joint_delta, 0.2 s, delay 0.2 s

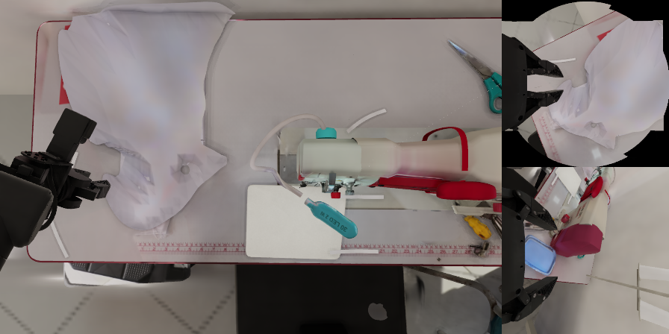R joints 50 -15 -60 -138 -24 38 57, 262 -441 204, 74 32 -59, 38 -92 -2, 108. L joints -107 86 -125 -101 64 63 -18, 326 531 76, 7 1 -100, -42 -91 -4, 35. Camera 301 194 850, 7 3 -100, 1 -100 -3

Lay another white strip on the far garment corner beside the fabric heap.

L516482496566479467453501
